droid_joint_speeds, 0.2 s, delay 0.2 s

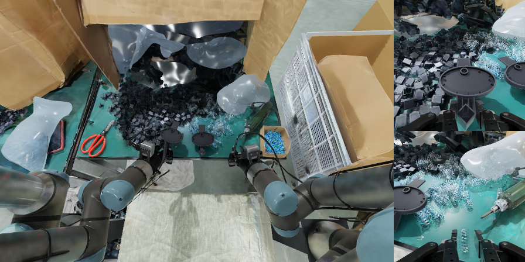R joints 122 -67 153 -220 -101 191, 336 -171 45, 68 19 -71, 27 -96 0, 29. L joints 5 -76 152 -188 -47 -238, 345 134 58, 70 -23 -68, -31 -95 0, 32. Camera 102 -32 742, 42 5 -91, 2 -100 -4

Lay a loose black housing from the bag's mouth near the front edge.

[0.02, 0.24, -0.03, -0.20, -0.04, 0.04, 0.68, -0.01, 0.18, 0.02, -0.23, 0.02, 0.00, 1.00]
